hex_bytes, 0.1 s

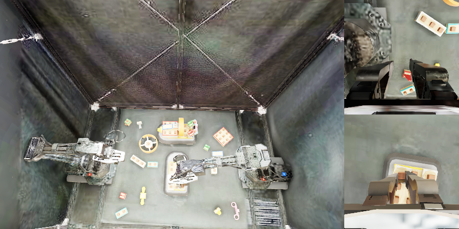R 51 1115 117, 1 96 -27, -99 -2 -12, 12. L -309 1029 226, 0 100 -1, 100 0 -4, 26. Camera 1228, 0 90 44, 100 0 0

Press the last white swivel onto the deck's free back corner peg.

8018017FB800800800FFF8008008008008008007DA
